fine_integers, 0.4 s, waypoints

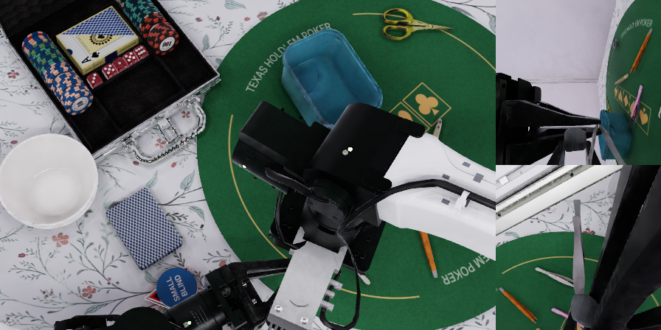R 180 -109 123, -6 0 -100, 41 91 -3, 6. L 156 -79 136, 50 -87 0, 0 0 -100, 17. Camera -16 6 879, 36 -5 -93, -1 -100 5
17956,-10911,12308,-6399,-30117,223,614,15566,-7925,13558,-5098,19285,-19255,1671

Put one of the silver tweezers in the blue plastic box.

17716,-10844,12718,-6380,-30074,43,294,15584,-7922,13591,-5093,19320,-19338,1524
